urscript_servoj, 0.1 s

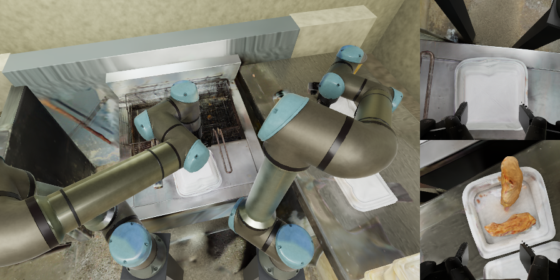R joints 55 -78 98 -110 -90 67, 528 -451 178, -1 1 -100, 98 -19 -1, 69. L joints 43 -107 123 -105 -94 -64, 319 70 203, -7 -2 -100, -30 95 0, 69. Camera -150 -7 982, 57 2 -82, 1 -100 -1
servoj([0.9632, -1.3555, 1.7182, -1.9201, -1.5786, 1.1646]) # right
rq_move(55) # right
servoj([0.7481, -1.8741, 2.1423, -1.8259, -1.6393, -1.1226]) # left
rq_move(55) # left

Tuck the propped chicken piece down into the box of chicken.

servoj([1.0623, -1.3078, 1.7017, -1.9613, -1.5776, 1.3416]) # right
